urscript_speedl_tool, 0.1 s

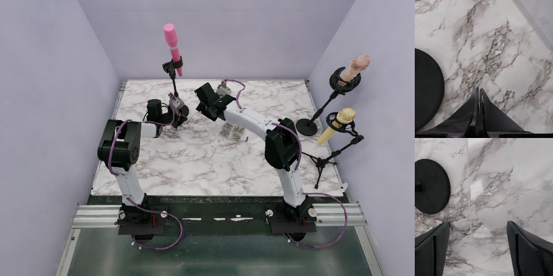R -2 713 568, -6 70 71, 83 43 -36, 52. L -108 781 575, 74 34 58, 63 -4 -77, 0. Camera 840, 1 86 50, 100 -1 0

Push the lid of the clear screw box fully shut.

speedl(in_tool([0.089, 0.056, -0.041, 0.07, -0.03, 0.03]), a=5) # right
rq_move(101) # right
speedl(in_tool([-0.021, 0.021, 0.120, -0.07, 0.03, 0.01]), a=5) # left
rq_move(255) # left
